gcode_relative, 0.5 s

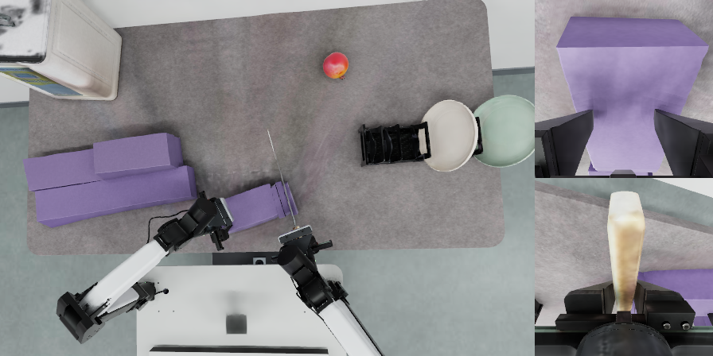R 178 -203 72, 50 12 -86, -25 97 -1, 19. L 238 12 72, 11 -36 -93, 95 30 0, 54. Camera 282 -216 1059, 7 10 -99, -3 -99 -10

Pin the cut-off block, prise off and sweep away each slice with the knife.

T1 G91 G1 X-18.1 Y3.0 Z-3.8 A0.0 B0.0 C0.0 S0.0
T2 G91 G1 X0.1 Y-0.1 Z0.0 A0.0 B0.0 C0.0 S54.1
